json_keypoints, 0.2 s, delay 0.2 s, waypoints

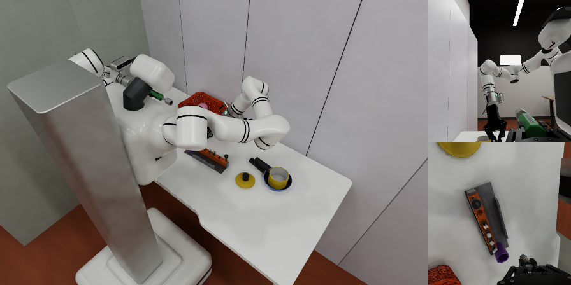R 276 -67 183, -21 49 -85, -92 18 33, 12. L 218 195 325, 0 -99 11, -100 0 -1, 28. Camera -392 -618 1027, 55 43 -72, 62 -79 0
{"right": {"points": [300.7, -126.1, 284.9, 290.4, -70.0, 178.2, 261.3, -64.2, 188.7]}, "left": {"points": [217.6, 314.5, 312.0, 193.9, 195.1, 324.3, 241.8, 195.3, 324.9]}}

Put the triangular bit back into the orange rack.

{"right": {"points": [305.2, -118.4, 276.0, 293.7, -76.3, 163.8, 274.5, -73.5, 168.6]}, "left": {"points": [217.3, 314.7, 311.7, 207.8, 195.3, 324.4, 228.3, 195.5, 324.5]}}
